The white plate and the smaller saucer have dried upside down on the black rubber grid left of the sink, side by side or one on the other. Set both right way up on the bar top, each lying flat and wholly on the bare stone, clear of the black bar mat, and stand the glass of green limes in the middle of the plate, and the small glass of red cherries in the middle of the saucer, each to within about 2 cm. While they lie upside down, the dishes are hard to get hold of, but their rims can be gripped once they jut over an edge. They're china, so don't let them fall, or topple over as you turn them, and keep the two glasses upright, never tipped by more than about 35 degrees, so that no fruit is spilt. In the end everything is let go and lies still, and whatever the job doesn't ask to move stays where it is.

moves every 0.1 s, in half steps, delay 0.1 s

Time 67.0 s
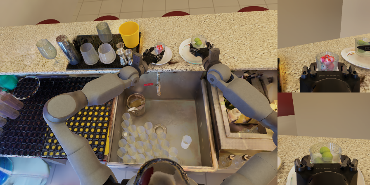C559 R559697442490526596599500510082e623688298 L508698437555525579582500443059e405644318

R500512500 L500512500
R502508500 L500508500
R502506500500500500521 L500506500500500502540
R502506500500500500521 L500504500500500500540
R502504500500500500518 L500504498500500500539
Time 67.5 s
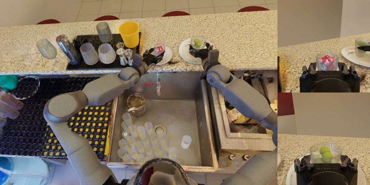C559 R559697442490526596599500510095e623688298 L508699437555525580582500443081e405644318

R500508498498500500507 L500506498500500502521
R502508498 L500506498500500502507
R502506500 L500506498
R502504500
R502504500
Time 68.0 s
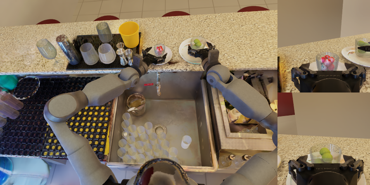C559 R559698442490526596599500510101e623688298 L507700437555525580582500443101e404644318

hold
R502498482 L490496486
R505492466 L481490473
R503484446 L468482455
R503478434 L463480444
